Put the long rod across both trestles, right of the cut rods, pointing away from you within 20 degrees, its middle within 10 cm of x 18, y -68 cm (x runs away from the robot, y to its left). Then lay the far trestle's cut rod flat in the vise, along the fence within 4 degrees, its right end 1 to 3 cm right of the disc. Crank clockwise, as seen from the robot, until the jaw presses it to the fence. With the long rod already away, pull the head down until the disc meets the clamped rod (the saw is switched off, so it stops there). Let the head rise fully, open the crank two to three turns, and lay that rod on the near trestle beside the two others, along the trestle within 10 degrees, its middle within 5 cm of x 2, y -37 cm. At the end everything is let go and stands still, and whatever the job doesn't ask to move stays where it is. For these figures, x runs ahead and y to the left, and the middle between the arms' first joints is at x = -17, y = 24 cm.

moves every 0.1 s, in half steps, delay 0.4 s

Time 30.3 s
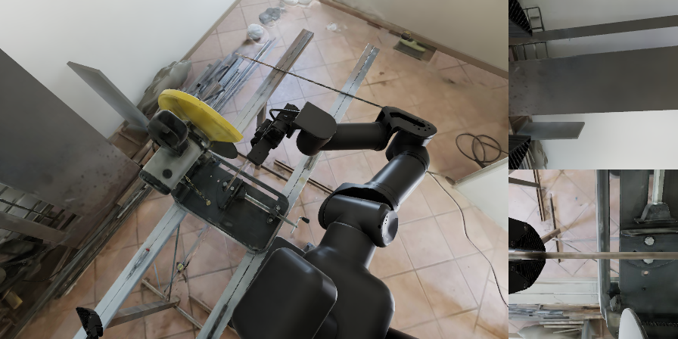C568 R502718359470594516421466551008e604663333 L379684228435524573575501566105e481712159

R476520439500496500492e472518513
R479516442501496501492e472516513
R482512444501496501492e474512512
R487508451501496501492e478510510
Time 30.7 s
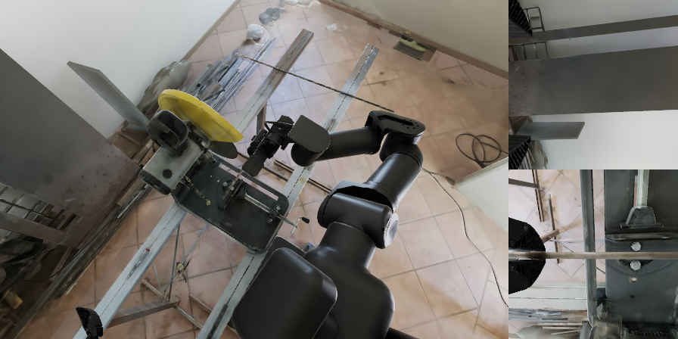C568 R498723352471594517420467550008e600667335 L379684228435524573575501566105e481712159

R491504462e483506507
R494502476e490502505
R496500489e497500503
hold
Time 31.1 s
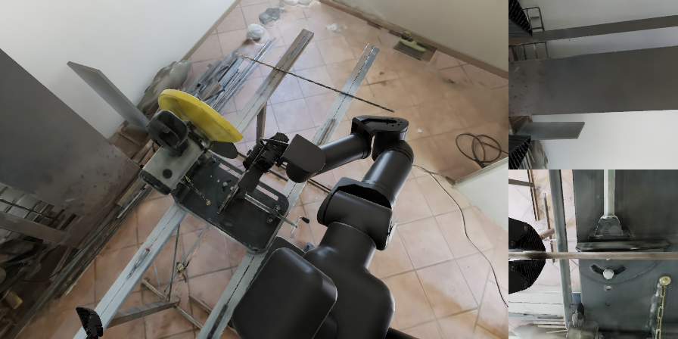C568 R495726343470594518420465549008e595670337 L379684228435524573575501566105e481712159

hold
hold
hold
R500512500
